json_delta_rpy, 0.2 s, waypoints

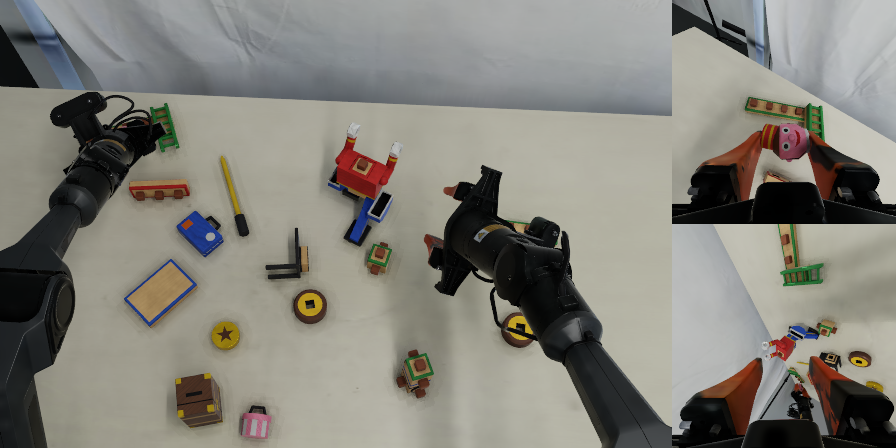R 404 -169 205, 65 28 -70, -75 30 -58, 63. L 585 336 82, 68 19 -71, 44 -88 19, 57. Camera -17 -42 989, 46 2 -89, 4 -100 0

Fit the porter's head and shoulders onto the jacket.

{"right": {"position": {"x": 3.3, "y": -5.0, "z": 0.2}, "rotation": {"roll": -6.7, "pitch": -6.1, "yaw": 3.5}, "grip": 0.64}, "left": {"position": {"x": -9.7, "y": -33.9, "z": 23.2}, "rotation": {"roll": -7.5, "pitch": -0.3, "yaw": 3.2}, "grip": 0.16}}
